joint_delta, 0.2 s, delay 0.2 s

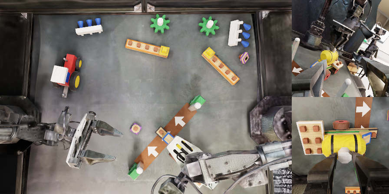R joints 15 1 13 -1 76 -30, -89 -125 158, 0 0 -100, 69 73 0, 24. L joints -8 0 67 0 -77 -30, -58 76 204, -15 -98 17, -84 21 50, 64. Camera -6 -8 861, 12 1 -99, 0 -100 -1

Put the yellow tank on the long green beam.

R498504513506488493476 L500500500500500500501
